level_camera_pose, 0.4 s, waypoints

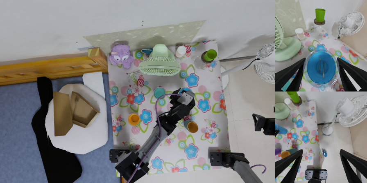R 514 741 -56, 1 87 50, 100 -2 1, 90. L 205 893 52, 51 51 69, 83 -8 -55, 77. Camera 1057, -7 99 7, 100 7 0
R628685236501587550600498501090 L551723263551551569583492445077

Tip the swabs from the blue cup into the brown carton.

L538711261553544573584482449076
